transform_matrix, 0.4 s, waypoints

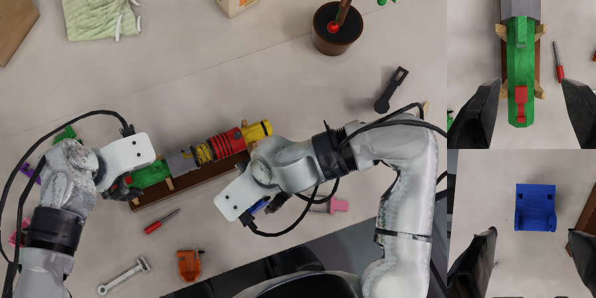R 220 -55 81, -4 10 -99, 95 32 -1, 60. L 301 141 136, -1 -37 -93, -100 -7 3, 50. Camera 66 65 940, 28 -10 -96, -33 -94 0
right matrix: -0.318 0.947 -0.041 0.220 0.942 0.321 0.104 -0.055 0.111 -0.006 -0.994 0.081; gripper: 0.060
left matrix: 0.076 -0.997 -0.007 0.301 -0.928 -0.068 -0.366 0.141 0.364 0.034 -0.931 0.136; gripper: 0.050

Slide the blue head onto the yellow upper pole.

right matrix: -0.310 0.951 -0.022 0.222 0.950 0.310 0.031 -0.050 0.036 -0.011 -0.999 0.056
left matrix: 0.057 -0.998 0.000 0.309 -0.941 -0.054 -0.335 0.139 0.334 0.019 -0.942 0.119
